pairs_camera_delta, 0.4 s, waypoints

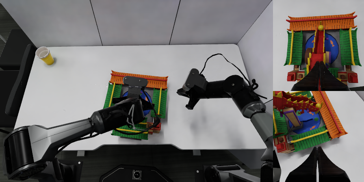R 176 5 706, -56 7 82, 44 -82 37, 0. L -9 37 685, 1 -7 100, 99 15 0, 0. Camera 852, -2 -42 -91

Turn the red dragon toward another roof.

R: position x=+0 y=+0 z=+0 rotation rx=-0.2 ry=+0.0 rz=+0.0 | L: position x=-6 y=+42 z=+17 rotation rx=+0.9 ry=-0.7 rz=-0.1
